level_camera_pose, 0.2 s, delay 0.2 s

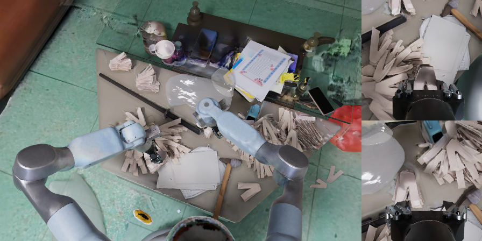R 161 1294 546, 17 98 14, 59 1 -81, 91. L -89 1284 407, 28 96 1, 39 -10 -91, 52. Camera 1409, 0 91 42, 100 0 0
R540824386517598514559501419091 L478821352528596501539490409052

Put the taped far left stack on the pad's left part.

R534826398518597519563503423092 L488825342528596499534489407040
